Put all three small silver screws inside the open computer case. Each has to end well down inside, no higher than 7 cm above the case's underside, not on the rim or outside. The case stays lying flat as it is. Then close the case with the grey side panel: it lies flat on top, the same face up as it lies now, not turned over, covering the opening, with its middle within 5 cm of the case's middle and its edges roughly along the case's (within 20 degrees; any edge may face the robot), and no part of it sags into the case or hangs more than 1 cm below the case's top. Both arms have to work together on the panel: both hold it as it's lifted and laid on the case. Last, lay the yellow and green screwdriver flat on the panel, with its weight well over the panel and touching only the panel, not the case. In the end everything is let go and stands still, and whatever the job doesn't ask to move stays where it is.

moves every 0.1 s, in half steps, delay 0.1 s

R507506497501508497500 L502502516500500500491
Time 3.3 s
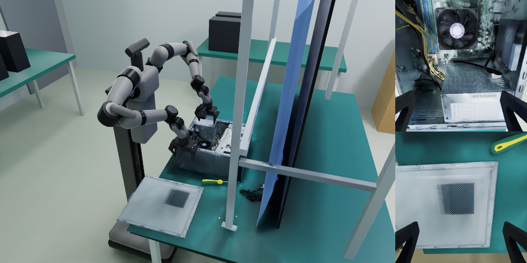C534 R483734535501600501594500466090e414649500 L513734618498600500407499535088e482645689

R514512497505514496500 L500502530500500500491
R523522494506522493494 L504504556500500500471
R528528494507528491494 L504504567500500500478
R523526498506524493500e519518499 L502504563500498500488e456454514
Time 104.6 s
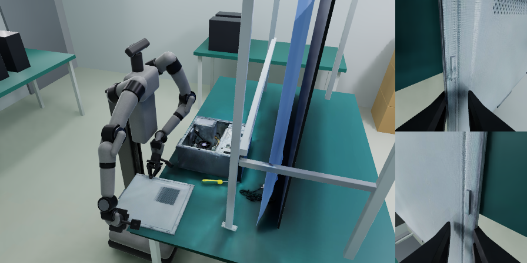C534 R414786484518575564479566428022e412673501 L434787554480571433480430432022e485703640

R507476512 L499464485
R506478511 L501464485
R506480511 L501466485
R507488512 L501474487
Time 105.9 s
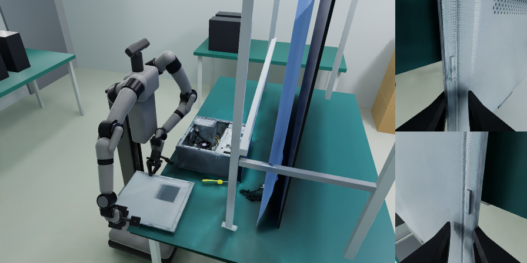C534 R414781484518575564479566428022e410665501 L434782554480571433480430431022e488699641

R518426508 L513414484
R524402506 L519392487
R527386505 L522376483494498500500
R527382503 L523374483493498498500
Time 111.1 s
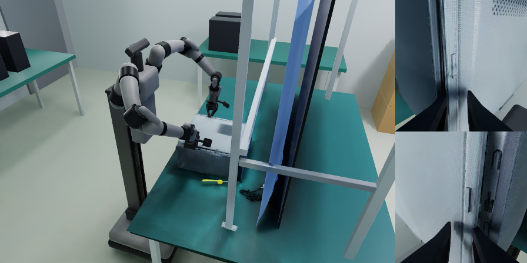C534 R497744578520575563476566429021e437655506 L520745648479571432480429432020e479641688

R501498491503498497514 L501498508496500501514
R498492488502498499512 L503492509500500500514
R497486486502500499517 L506490517502500499519
R496488478502500499509 L509494529504500499512
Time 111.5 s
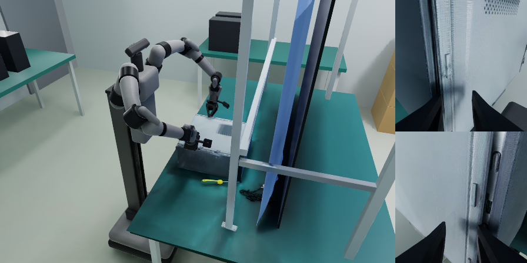C534 R496743576520574565478568430038e436653506 L519743647477567429480426436036e479641688

R493480469502500499510 L516488543503500497512
R490476457500500500505 L520482561507498497507
R495478453 L523470568509496497505
R500484460 L516462543
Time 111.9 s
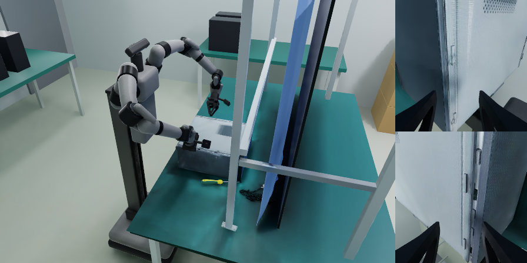C534 R495739570519574565478568430045e432650505 L521739656478569431480428434045e479640688

R500488466 L514464527
R500494472 L512474521
R502494476 L508478516
R502494478 L506478517
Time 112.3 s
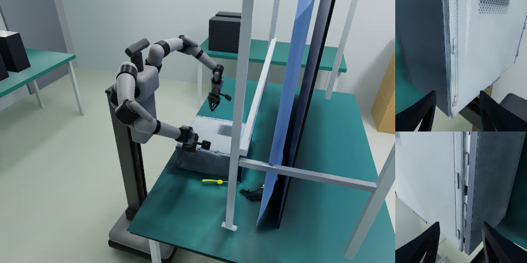C534 R494738566519574565478568430045e430648504 L523735658477569431479427434045e477638689

R504492477 L506478515
R504494482 L507482512
R501494487 L506484511
R501496485 L506486511
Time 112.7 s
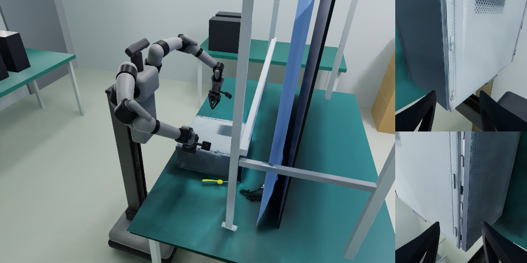C534 R495737563519574565478568430045e429647504 L523732659477569431479427434045e476636689

R503496484 L506486511
R503496484 L504486511
R503494486 L504486511
R502496489 L503490509
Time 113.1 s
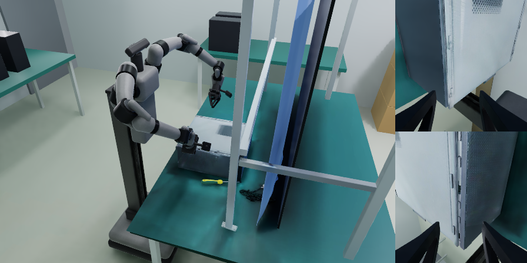C534 R495737562519574565478568430045e429647504 L524730660477569431479427434045e476636689

R504498492 L503494507
R500498496 L502496506
R500498496 L502496506
R500498496 L502496506
R500498496 L502498506
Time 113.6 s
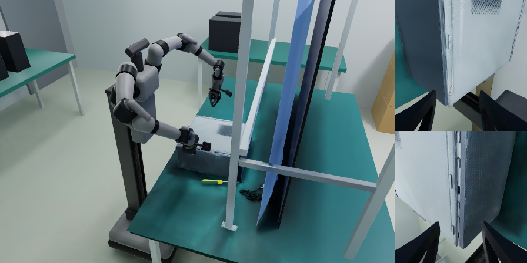C534 R495737561520574565478568430045e429646504 L524730661478569431479428434045e475635689

R500500496
hold
hold
hold
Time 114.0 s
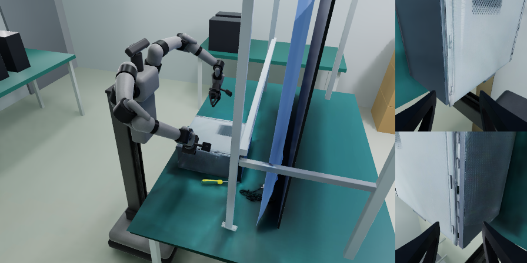C534 R495737561520573565478568430045e429646504 L524730661478569431479428434045e475635689

hold
R501502487496498500500
R504504475489496500500
R508512459477492502500
R511520449470486505500
R517530449466484506500
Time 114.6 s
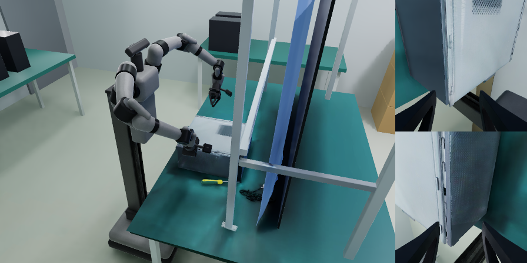C534 R496739552515581556481558421045e431646505 L524730661478569431479428434045e475635689

R521534458465484504500
R525548469465484504500
R530558476468484506500
R520540490481490505500e552504530
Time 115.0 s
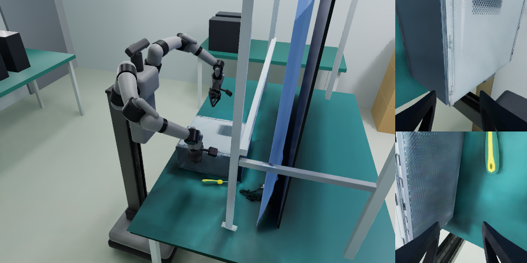C534 R501747543508593536488537408045e440648509 L524730661478569431479428434045e475635689

R518544502482490504500e554504535
R536550504477488502500
R543546505478490499500
R528556511480490503500
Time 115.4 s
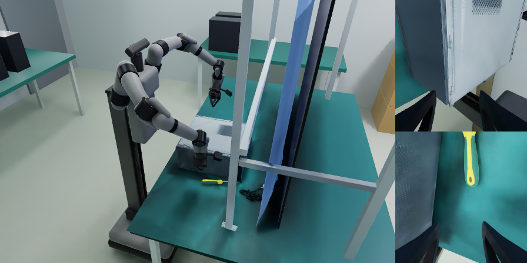C534 R506756542503597524493524403045e450651515 L524730661478569431479428434045e475635689

R526560505478490504500e556528552
R525556504480490503500e555522556
R521542516487492500500
R523532517495496498500
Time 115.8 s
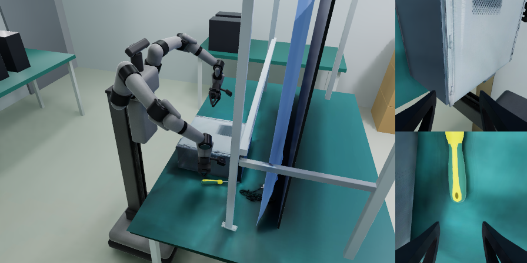C534 R510766542500599511498511401045e459657523 L524730661478569431479428434045e475635689

R508534510496496500500
R502530506e518510525
R503516507e515498524
R508510510
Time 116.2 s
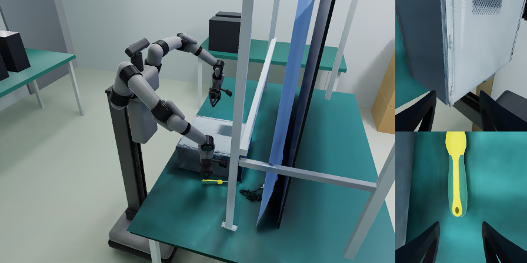C534 R510772542498600508500508400045e462660527 L524730661478569431479428434045e475635689

R514506510
R507512508
R503514507
R501516508
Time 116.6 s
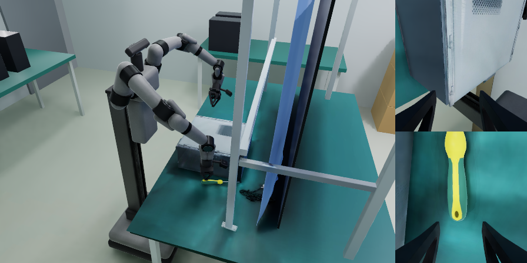C534 R511773542499600508500508400045e463660529 L524730661478569431479428434045e475635689

R503514509
R503512509e507502514
R503508507e507498512
R503504507
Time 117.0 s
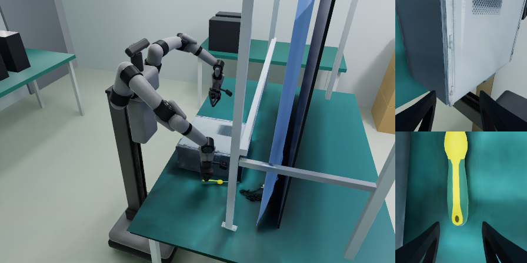C534 R510776542498600508500508400045e464661530 L524730661478569431479428434045e475635689

R508500505
R507500506
R505500507
R505500507
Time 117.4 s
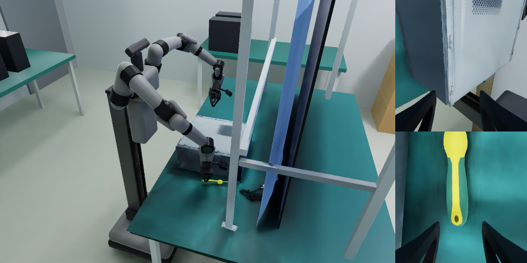C534 R511776542499600509500509400045e464661530 L524730661478569431479428434045e475635689

R504500505
hold
hold
hold
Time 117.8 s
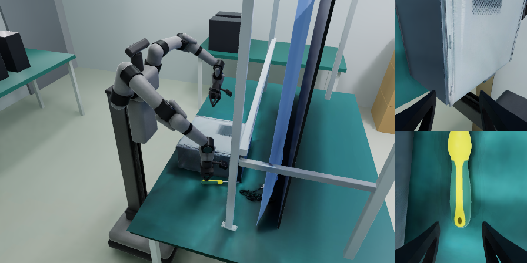C534 R512776543499600509500509400045e465662531 L524730661478569431479428434045e475635689

hold
R511516500
R522532502
R512546510501498502495
R496550518501498504495
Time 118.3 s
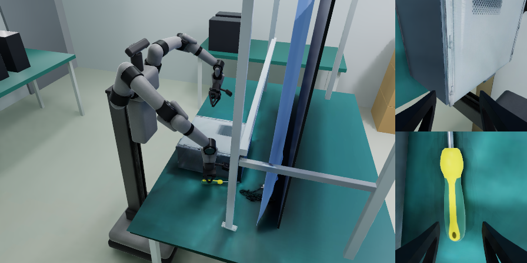C534 R516781543501600508499508400041e466666534 L524730661478569431479428434045e475635689

R490534514
R493522509
R497516503
R498510501500498500461
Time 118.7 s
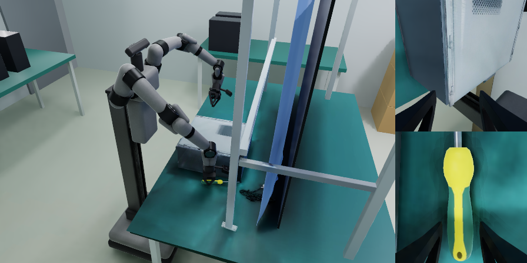C534 R516785544501600508499508400033e467670537 L524730661478569431479428434045e475635689

R493508505501498502461
R496504501501500502475
R496504501501500502475
R496502501501500502475
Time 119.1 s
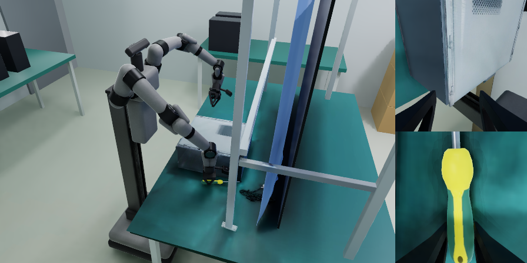C534 R516786544500600508499508400027e467670537 L524730661478569431479428434045e475635689

R496498501
R496492501
R496482500
R497472497
R499466485
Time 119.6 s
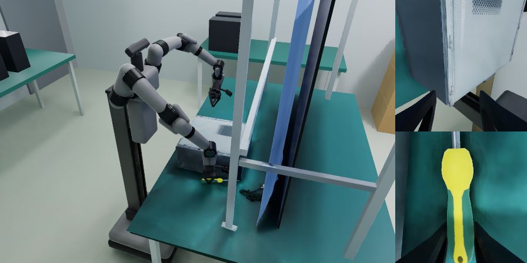C534 R515783546500599510500510401027e467669536 L524730661478569431479428434045e475635689

R498464484
R495478487
R495490491
R493498492
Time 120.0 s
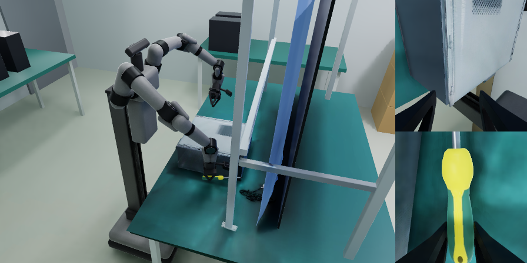C534 R516779545501600510500510400027e467665534 L524730661478569431479428434045e475635689

R493498494
R495498493
R495498493
R496500495
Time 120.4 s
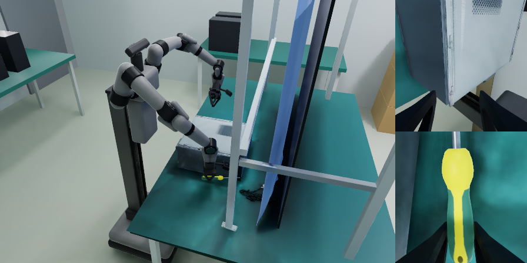C534 R516779544500600509499509400026e466665534 L524730661478569431479428434045e475635689

hold
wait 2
R497480497
R496460495
R497422491
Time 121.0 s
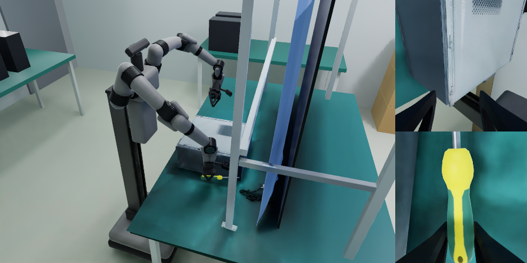C534 R514775545499600510500510400026e465661532 L524730661478569431479428434045e475635689

R497398486
R496386482
R497384480
R493386488
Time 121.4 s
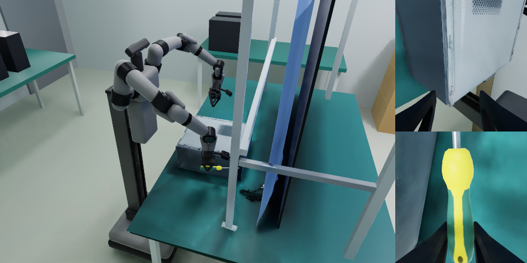C534 R512754543499600510500510400026e461646528 L524730661478569431479428434045e475635689

R494386496
R495410526497488497490
R495432551497478497490
R495464572497472499490e510456545
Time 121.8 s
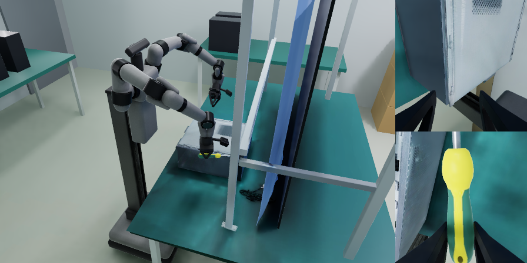C534 R510736547499600508506508400026e456633529 L524730661478569431479428434045e475635689

R497486578497472499490e520468554
R502496580499474496490
R502500587500474496490
R500502581499474498490
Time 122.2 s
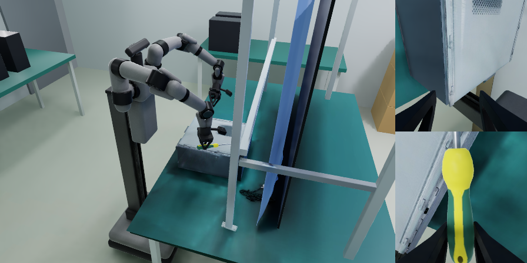C534 R508735561498600505524506403026e459628537 L524730661478569431479428434045e475635689

R504500580499474496490e524488557
R504500552499484496490e514482550
R502500557501482497490
R502504568501478497490
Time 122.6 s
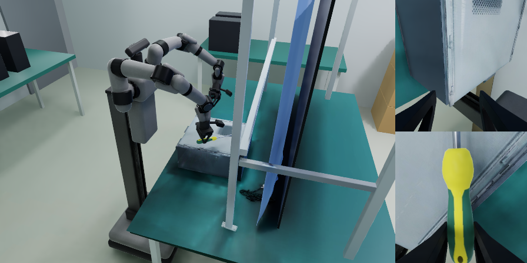C534 R508735573498600502538502408026e463626546 L524730661478569431479428434045e475635689

R499506577499474498490
R498518569502480499490e521506550
R499532549500486500490e520514544
R503540526502494499490
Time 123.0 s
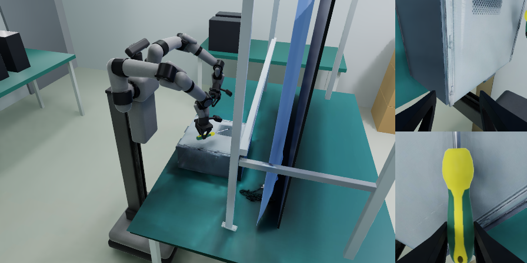C534 R507738583498600500550501413026e466628551 L524730661478569431479428434045e475635689

R504540518
R500534506
R503522507
R505510509501500497514
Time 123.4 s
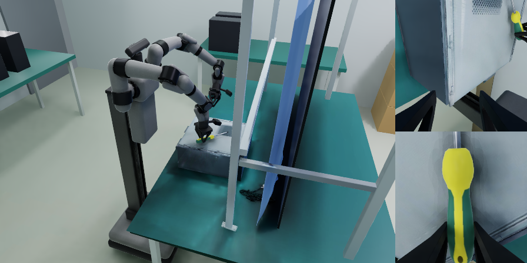C534 R507744585497600502549503413027e468632554 L524730661478569431479428434045e475635689

R507506506501500497508
R506504504501500497507
R506502504
R506502504
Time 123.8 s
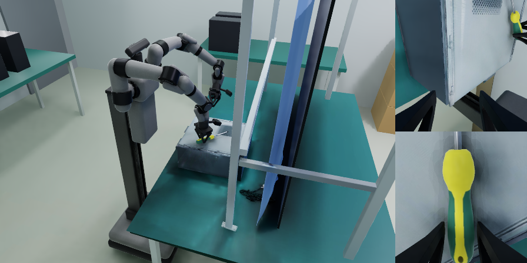C534 R507744585498600501549502413034e469632554 L524730661478569431479428434045e475635689

R506502504
R501502504502500499508
R501500502502498499508
R501490502502498499507
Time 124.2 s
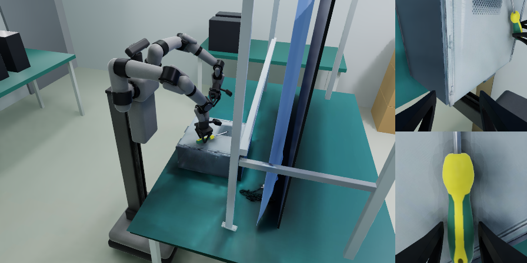C534 R508744585499600502550502413041e468632554 L524730661478569431479428434045e475635689

R501482502
R498462501
R501468502e491482493 Le500500500
R498462501
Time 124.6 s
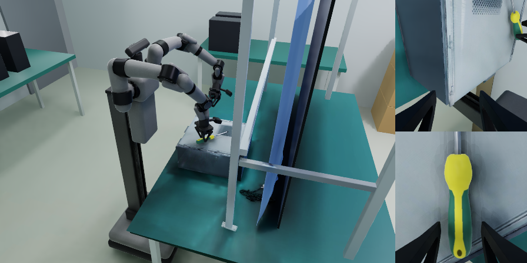C534 R509739585500600502550502414043e467629553 L524730661478569431479428434045e475635689

R495478498e493492488 Le500500500
R497458497
R498468494e490488485 Le500500500
R500452494
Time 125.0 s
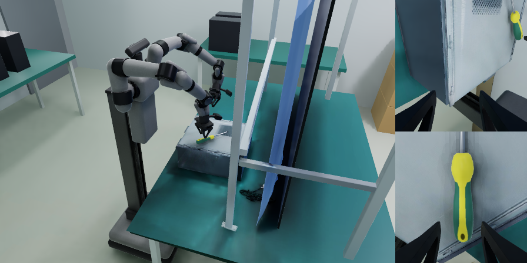C534 R509733586499600503550503414043e465626552 L524730661478569431479428434045e475635689

R498450494
R500444494
R499458498
R496480500e494496489 Le500500500
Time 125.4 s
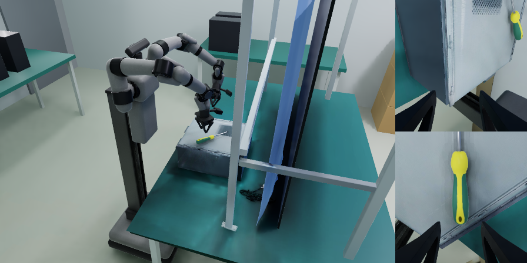C534 R509725584500600501550501413043e462622550 L524730661478569431479428434045e475635689

R493486503
R495492498
R496494495
R497496499
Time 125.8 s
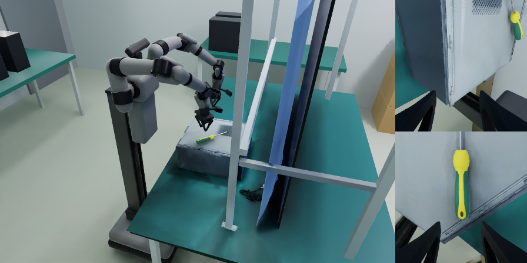C534 R508723585499600503550503413043e462621549 L524730661478569431479428434045e475635689

R497496499
R497496499
R497496499
hold
hold
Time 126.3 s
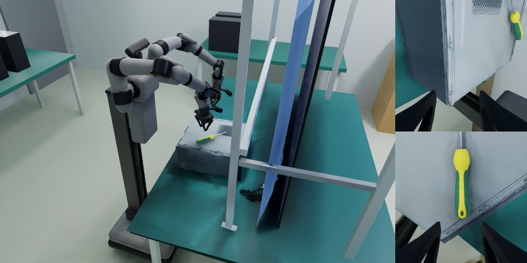C534 R508723585499600503550503414043e462621549 L524730661478569431479428434045e475635689

hold
hold
hold
hold
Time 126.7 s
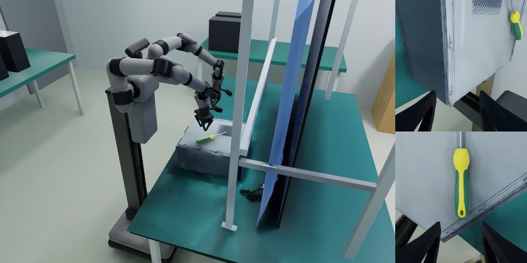C534 R508723585499600502550503414043e461621549 L524730661478569431479428434045e475635689

hold
hold
hold
hold
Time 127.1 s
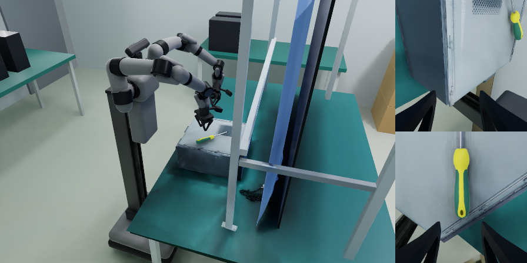C534 R508723585499600502550503414043e461621549 L524730661478569431479428434045e475635689

hold
hold
hold
hold
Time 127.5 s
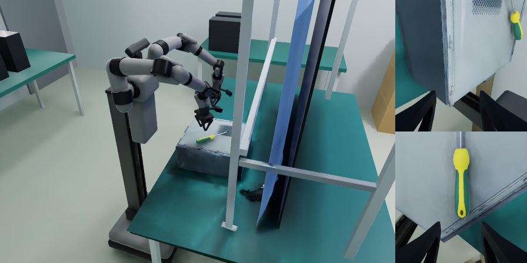C534 R508723585499600502550503414043e461621549 L524730661478569431479428434045e475635689

done
